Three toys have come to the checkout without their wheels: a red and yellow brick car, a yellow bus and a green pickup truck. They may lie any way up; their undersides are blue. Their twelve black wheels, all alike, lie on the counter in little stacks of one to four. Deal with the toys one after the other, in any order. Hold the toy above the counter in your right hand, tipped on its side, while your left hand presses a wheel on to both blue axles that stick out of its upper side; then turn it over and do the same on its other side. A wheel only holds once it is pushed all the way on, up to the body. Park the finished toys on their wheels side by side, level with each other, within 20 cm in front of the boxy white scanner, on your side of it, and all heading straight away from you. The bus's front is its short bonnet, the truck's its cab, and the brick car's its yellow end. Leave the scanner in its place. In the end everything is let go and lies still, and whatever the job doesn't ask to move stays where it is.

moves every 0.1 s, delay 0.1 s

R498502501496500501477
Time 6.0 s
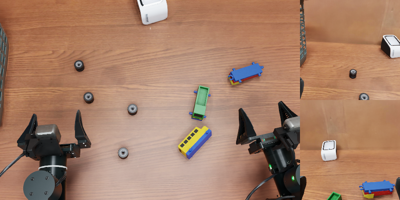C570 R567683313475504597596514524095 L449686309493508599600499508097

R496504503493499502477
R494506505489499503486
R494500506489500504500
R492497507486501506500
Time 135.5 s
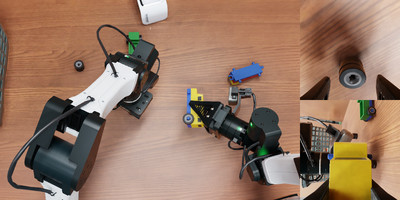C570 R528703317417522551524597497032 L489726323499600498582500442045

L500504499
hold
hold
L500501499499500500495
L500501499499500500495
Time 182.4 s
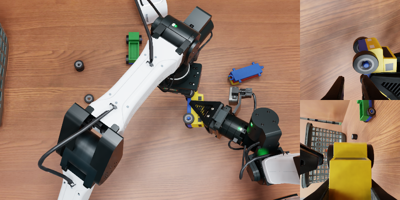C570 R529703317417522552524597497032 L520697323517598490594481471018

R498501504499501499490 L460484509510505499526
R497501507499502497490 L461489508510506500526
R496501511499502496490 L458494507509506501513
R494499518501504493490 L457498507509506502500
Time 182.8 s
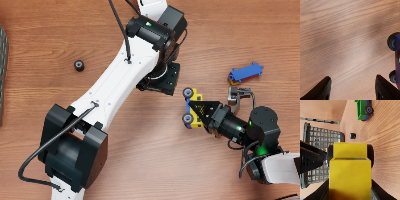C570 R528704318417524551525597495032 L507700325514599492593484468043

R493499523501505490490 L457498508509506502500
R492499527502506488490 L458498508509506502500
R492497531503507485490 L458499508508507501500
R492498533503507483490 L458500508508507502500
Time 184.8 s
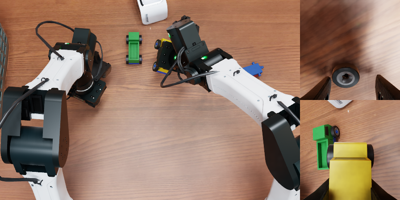C570 R513710357469582549591540491032 L459730330499600494587498452043

R495517532501494471490 L496493504503500500500
R494521532501493471490 L496493504503500500500
R497527527502495476490 L496493503503500500500
R499530520502497482490 L497493503
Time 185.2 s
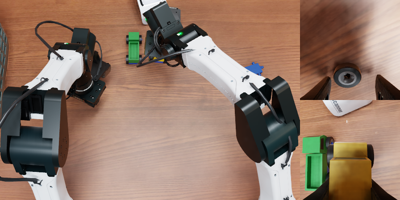C570 R509714368488588547599514499032 L458730330499600495587498451043

R502529512501498486490 L499493503
R503526509500499489490 L500492503
R503522507500499490490 L500493503
R502517504500500492490 L500494503
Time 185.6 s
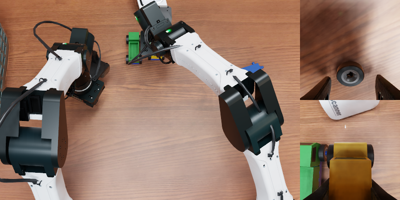C570 R509721371493588547600506502032 L458729331499600496587499451043

R502517503500500493490 L500497501
R502517502500501493490
R502519502500501494490
R502520502500501494490
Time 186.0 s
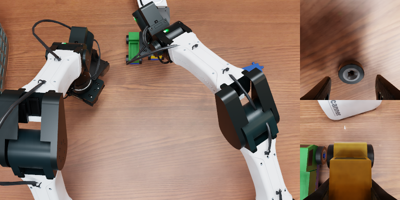C570 R508723372495588547600504502032 L458729331499600497587499451043

R501520503500501494490
R501517503500501495490
R501514502500501495490
R501511502501501495490
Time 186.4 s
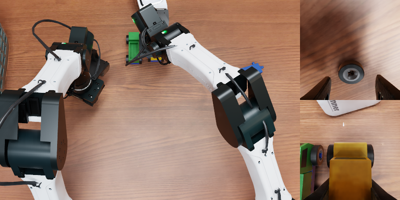C570 R509725372496589546600503502032 L458729331499600497587499451043

R501509502501501496490
R501510501501501495490
R502510501501501496490
R502509501500501496490
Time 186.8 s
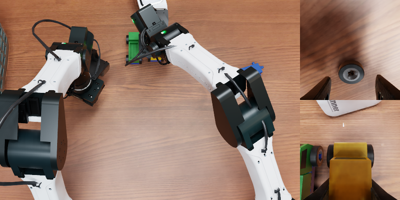C570 R508726372498588547600501502032 L458729331499600497587499451043

R502506501
R502503501
hold
hold
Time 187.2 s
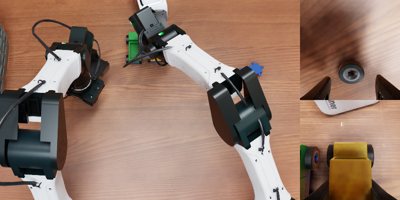C570 R509728373500588547600499502032 L458729331499600497587499451043

hold
hold
hold
hold
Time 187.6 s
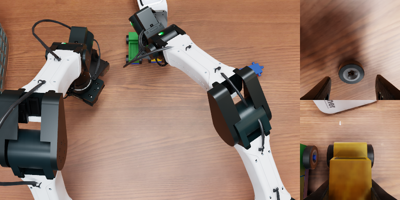C570 R509728373500588547600499502032 L457729331499600497587499451043

R499499500500499501526
R499499500500500501526
R499500500500500501521
hold
hold
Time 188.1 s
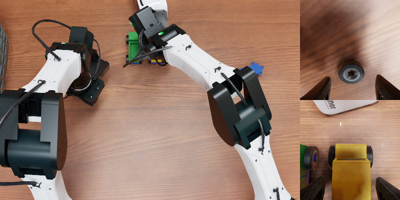C570 R509728373500588547600499502054 L457729331499600497587499451043

hold
R500493499501500501500
R500485499502500502500
R499468499505500504500
R500450499508500505500
R506439497508495503518
R512437495506491500518
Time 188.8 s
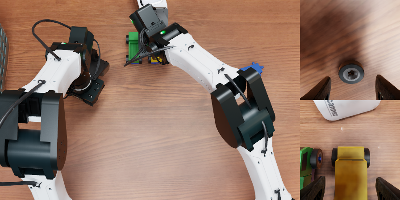C570 R509719373497586551600502502062 L457729331499600497587499451043

R521459492501486493510
R528482487496483487500
R535499487492481484500
R538504487491479483500
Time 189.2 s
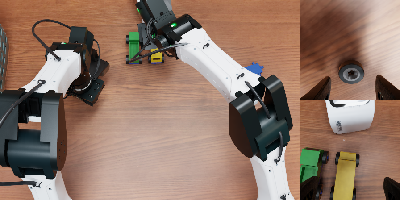C570 R514709371497586551598493517070 L457729331499600497587499451043

R536500487491478485500
R534495487492477486500
R533492487492476487500
R533494486492475488500
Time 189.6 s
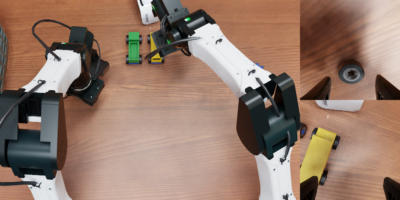C570 R523710369502590543592481536070 L457729331499600497587499451043

R534495485491475489500
R534496485490475490500
R533496485490474491500
R532496485490474492500
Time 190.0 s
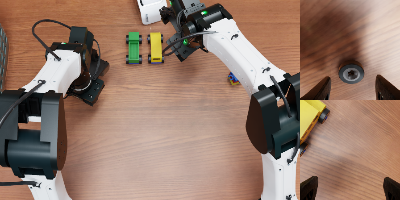C570 R534710366505594535578475557070 L457729331499600497587499451043

R531495485491473493500
R531495484491473494500
R532495484491472495500
R532496482490472496500
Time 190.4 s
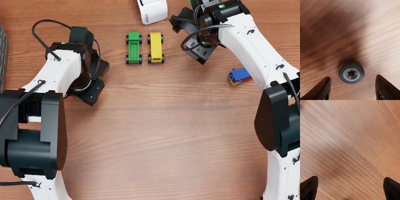C570 R546709364506597525557476579070 L457729331499600497587499451043

R532496482490472497500
R531496482490471499500
R531495483491471500500
R530494484491471501500
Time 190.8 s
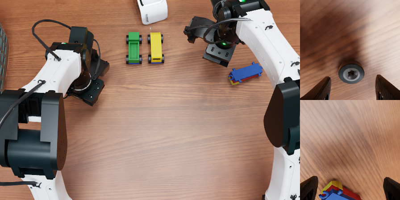C570 R555710361505598516536483592070 L457729331499600497587499451043

R530494485492471503500
R529492486493471504500
R528492489494470506500
R527492489495471506500
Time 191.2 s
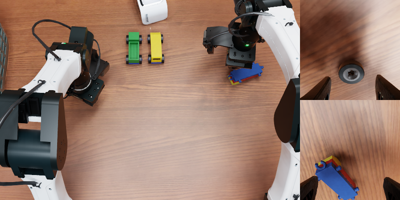C570 R566711357503600506511493599070 L457729331499600497587499451043

R517494493497478506500
R514499492496479506500
R513501492496480507500
R514503492496482507500
